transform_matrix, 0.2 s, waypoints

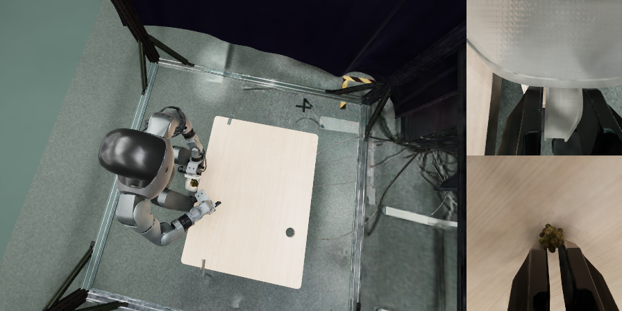R 191 -110 14, 2 -3 -100, 66 75 -1, 7. L 57 32 -25, 1 -71 -70, -100 -3 1, 20. Camera 290 -25 1043, -5 19 -98, 97 23 0
right matrix: -0.749 0.662 0.017 0.191 0.662 0.749 -0.027 -0.110 -0.031 -0.009 -0.999 0.014; gripper: 0.007
left matrix: 0.025 -1.000 0.012 0.057 -0.704 -0.026 -0.710 0.032 0.710 0.010 -0.705 -0.025; gripper: 0.020

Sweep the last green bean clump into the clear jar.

right matrix: -0.764 0.643 -0.063 0.162 0.641 0.766 0.051 -0.084 0.081 -0.001 -0.997 0.014
left matrix: 0.024 -1.000 0.010 0.057 -0.705 -0.024 -0.709 0.032 0.709 0.010 -0.705 -0.025; gripper: 0.000
